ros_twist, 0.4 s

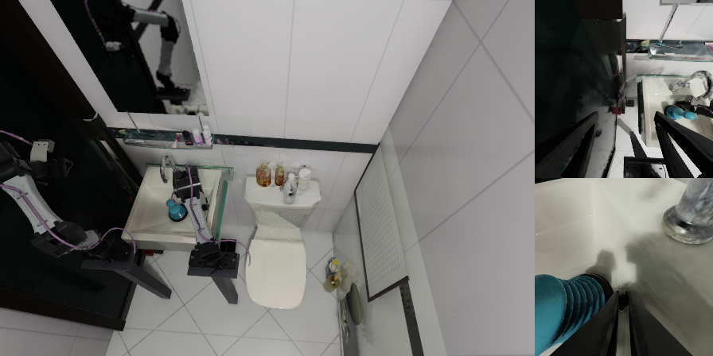R 318 -11 75, 37 68 -63, 88 -48 0, 11. L 220 332 487, 73 3 -68, 4 -100 0, 72. Camera -338 -482 1302, 56 4 -83, 7 -100 0

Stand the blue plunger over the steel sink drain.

right_twist: {linear: {x: 0.000, y: -0.001, z: -0.001}, angular: {x: 0.00, y: 0.00, z: 0.00}}
right_gripper: {position: 0.008}
left_twist: {linear: {x: 0.000, y: 0.000, z: 0.000}, angular: {x: 0.00, y: 0.00, z: -0.01}}
left_gripper: {position: 0.071}
